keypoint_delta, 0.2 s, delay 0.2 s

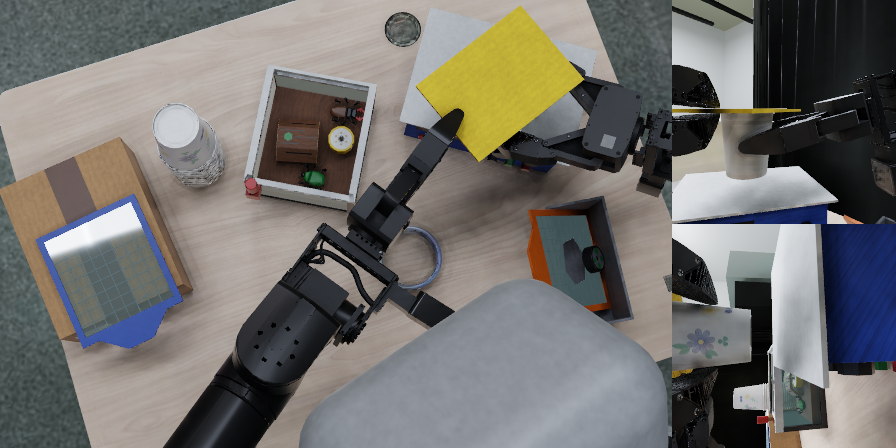R 180 1066 320, -90 26 35, -36 -1 -93, 64. L 130 1024 282, 60 -1 80, 0 100 1, 3. Camera 1233, 0 99 16, 100 0 0

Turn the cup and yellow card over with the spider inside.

R510517507501500498502500507 L508519502501495500501504500
